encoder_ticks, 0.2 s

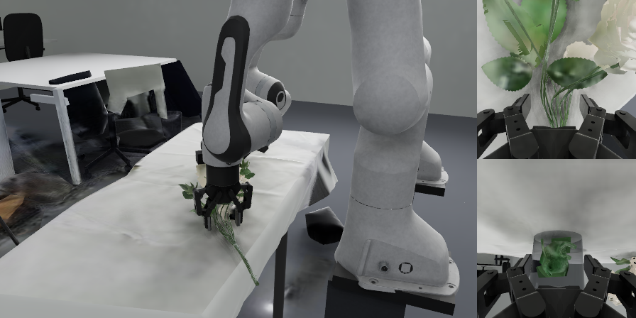R joints -3 35 -6 -131 100 119 -29, 512 -162 38, 37 79 -49, -91 42 0, 66. L joints -4 15 -2 -163 10 178 -11, 341 198 30, 0 0 -100, -77 -64 0, 62. Camera -31 1012 526, 36 -87 -35, -92 -38 1
2018,2452,1977,552,3187,3399,1714,66,2007,2215,2022,194,2160,4069,1926,62

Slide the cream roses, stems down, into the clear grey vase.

2018,2454,1976,552,3186,3400,1713,26,1993,2237,2035,201,2163,4085,1921,62
